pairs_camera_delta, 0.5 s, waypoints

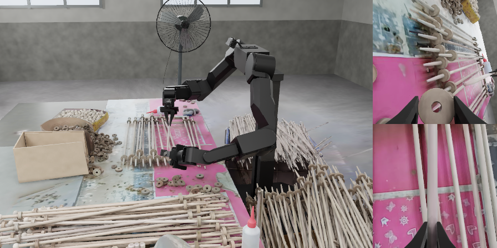R -94 0 2037, 1 98 -21, -100 0 -2, 9. L -70 151 1640, -56 12 82, 13 -96 23, 33. Camera 811, 0 -94 -34

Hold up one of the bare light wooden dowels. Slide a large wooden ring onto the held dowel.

R: position x=-53 y=-4 z=-19 rotation rx=-0.7 ry=+4.3 rz=+1.9 grip=-9 | L: position x=-68 y=+8 z=-26 rotation rx=+25.5 ry=-8.8 rz=-20.9 grip=-33
